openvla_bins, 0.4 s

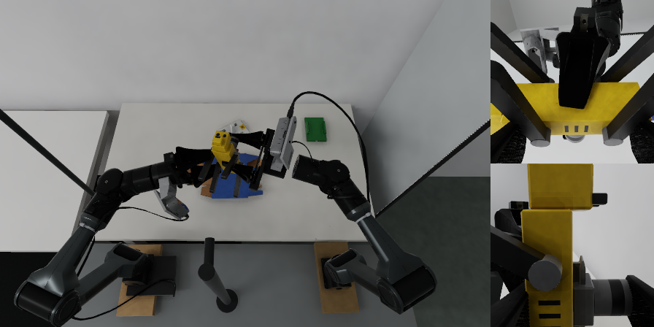R -27 -28 657, -96 -28 9, 29 -90 33, 65. L -79 -2 656, 97 -24 -6, 15 39 91, 79. Camera 1014, 0 -48 -88

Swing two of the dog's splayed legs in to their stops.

128 129 127 129 126 126 125 128 126 128 128 128 127 109
